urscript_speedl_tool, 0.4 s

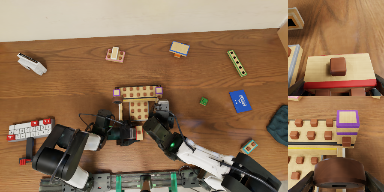R 52 807 243, -9 55 83, 100 4 8, 51. L -45 890 153, 88 47 9, 5 9 -99, 63. Camera 911, -1 94 35, 100 1 0

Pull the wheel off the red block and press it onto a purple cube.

speedl(in_tool([0.001, 0.000, 0.002, 0.00, 0.00, 0.00]), a=5) # right
rq_move(225) # right
speedl(in_tool([-0.001, 0.004, -0.001, 0.01, -0.01, -0.01]), a=5) # left
rq_move(191) # left
